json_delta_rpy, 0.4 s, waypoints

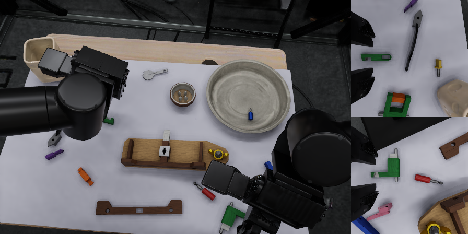R 229 -141 76, -1 1 -100, 93 -37 -1, 37. L 461 243 76, 6 25 -97, 98 -21 0, 42. Camera 155 21 759, 41 3 -91, 7 -100 0

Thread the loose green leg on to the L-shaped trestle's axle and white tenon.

{"right": {"position": {"x": 0.0, "y": 0.1, "z": 0.1}, "rotation": {"roll": 0.0, "pitch": -0.1, "yaw": 0.1}}, "left": {"position": {"x": 0.0, "y": 0.0, "z": -2.8}, "rotation": {"roll": 0.0, "pitch": 0.0, "yaw": 0.4}, "grip": 0.50}}
